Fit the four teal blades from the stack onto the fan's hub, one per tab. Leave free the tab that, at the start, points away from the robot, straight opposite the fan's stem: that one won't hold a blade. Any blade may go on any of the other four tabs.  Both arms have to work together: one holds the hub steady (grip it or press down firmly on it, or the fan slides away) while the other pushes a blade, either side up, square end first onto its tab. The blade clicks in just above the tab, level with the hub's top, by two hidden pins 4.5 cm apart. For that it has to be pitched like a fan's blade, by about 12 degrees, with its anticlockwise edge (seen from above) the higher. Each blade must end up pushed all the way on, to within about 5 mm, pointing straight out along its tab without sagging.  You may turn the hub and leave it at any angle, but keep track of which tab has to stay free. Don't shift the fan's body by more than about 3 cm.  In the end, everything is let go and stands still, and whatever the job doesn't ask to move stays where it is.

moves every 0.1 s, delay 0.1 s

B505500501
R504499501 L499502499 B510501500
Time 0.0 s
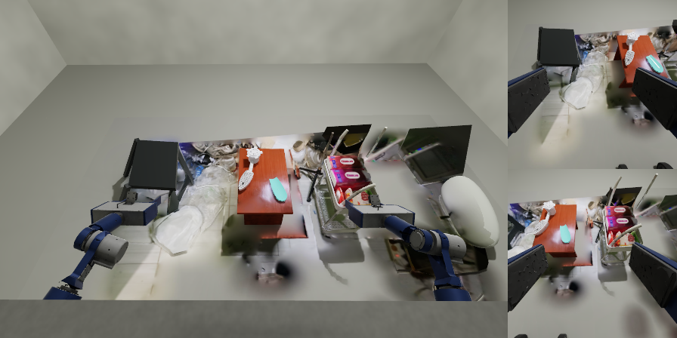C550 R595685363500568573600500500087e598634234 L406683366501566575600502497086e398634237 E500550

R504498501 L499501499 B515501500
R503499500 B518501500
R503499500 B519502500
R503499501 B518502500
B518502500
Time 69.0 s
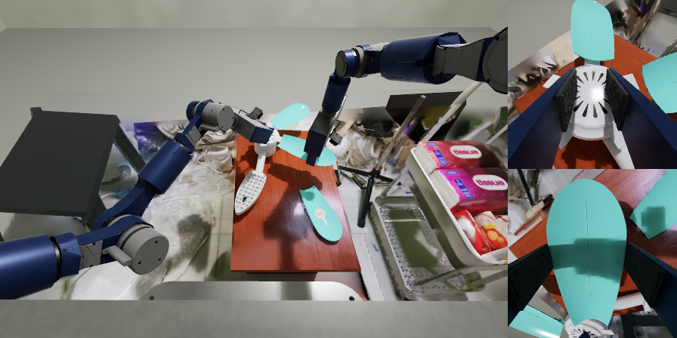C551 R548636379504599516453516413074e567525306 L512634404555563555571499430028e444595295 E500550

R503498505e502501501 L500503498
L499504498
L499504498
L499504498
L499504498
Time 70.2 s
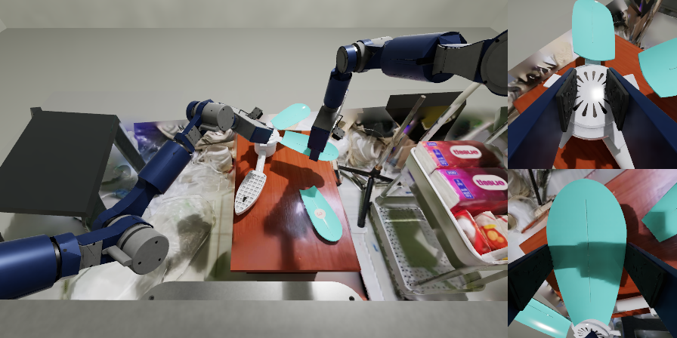C551 R550635381506598517455518412074e568527307 L512634404555563555571499430028e444595294 E500550

L499503498
L499503498
L499504498
L499504498
L500504498
R499500501 L499504498
R497500501500501499500 L499503498
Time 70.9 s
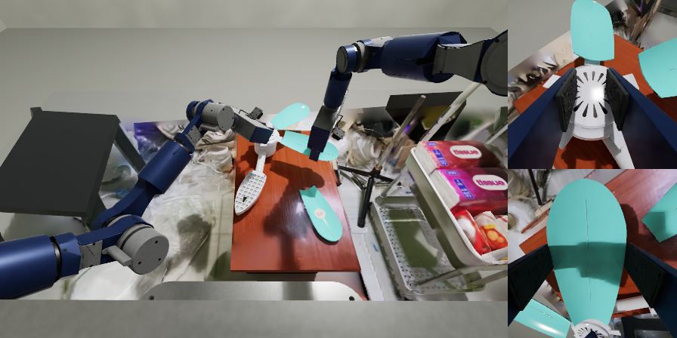C551 R549635381506598517455518412074e568527307 L512634404555563555571499430028e444595294 E500550

R496500501 L499504498
R496500502 L499504497
R497500502 L499504498
R497501502 L499504498
R497501501 L499503498
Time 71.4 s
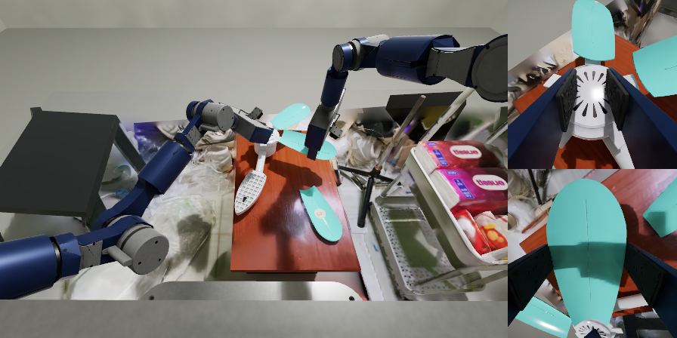C551 R548635382506598517454518413074e567529308 L512634404555563555571499430028e444595294 E500550

R497500501 L499504498
R497500502 L499504498
R498500501 L499504498
R499500500 L500504498
L500504498
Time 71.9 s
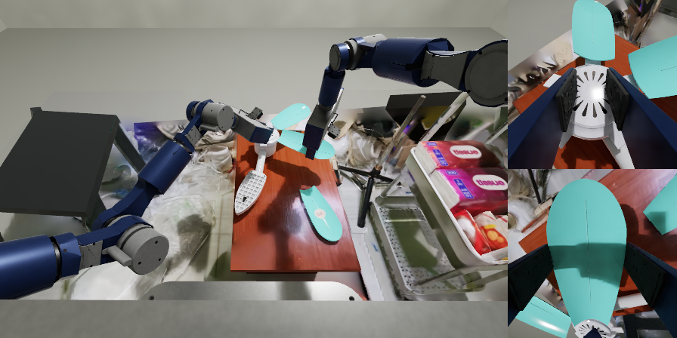C551 R547635383507598517454518413074e567530308 L512634404555563555571499430028e444595294 E500550

L499503498
L499503498
L499504498
L499504498
L499504498
L499504498
L499504498
L499503498
L499503498
L499504498
L499504498
R499501502 L500504497499501500500
R498501503499499499500 L500504497
R498501502 L499504498
R498501502 L500504498
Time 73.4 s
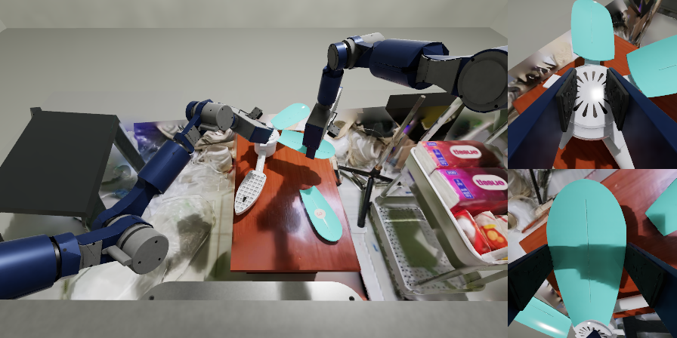C551 R547635383508598516455518413074e566533309 L512634404556563555571499430028e444595295 E500550

R498500503500499500500 L501503497
R497499504 L500503497500502501500
R496499504500499500500 L501504497
R497500503 L500504497
R498500501 L500504497
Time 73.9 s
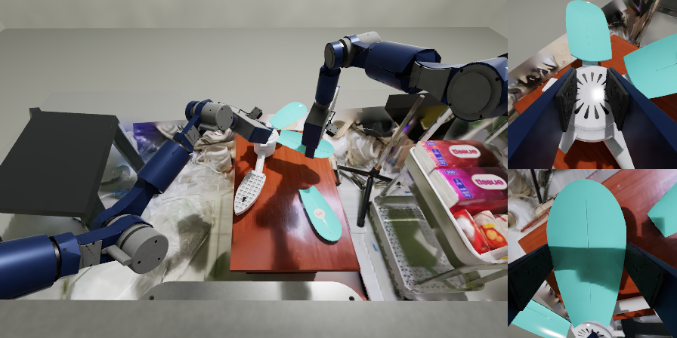C551 R547635384509598516457518411074e566536309 L511634404555563555570500429028e444595295 E500550

L500504497
R500500499 L499504498
R501500498 L499504498
R502500498501501501500 L499504498499500501500
R502500497 L498504498
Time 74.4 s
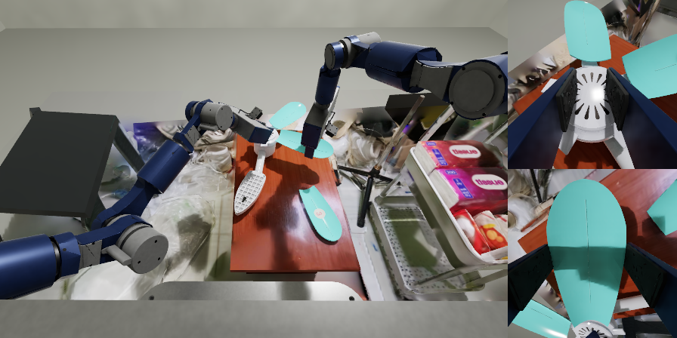C551 R546635384508598516456518412074e566535309 L511634404556563555570499429028e444595295 E500550

R501499498500501500500 L498504498499500500500
L499504498
L499504498
L500504498
L500503498
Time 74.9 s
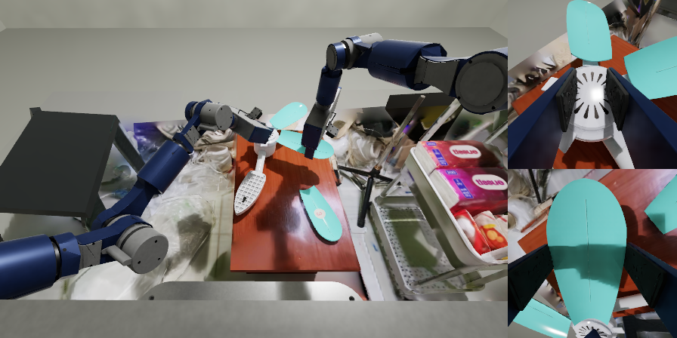C551 R546635383508598516455518413074e566533309 L512634404556562554571498429028e444595295 E500550

L499503498
L499504498
L499504497
L499504497
L499504498
L500504498
L500504498
L499503498
L499503498
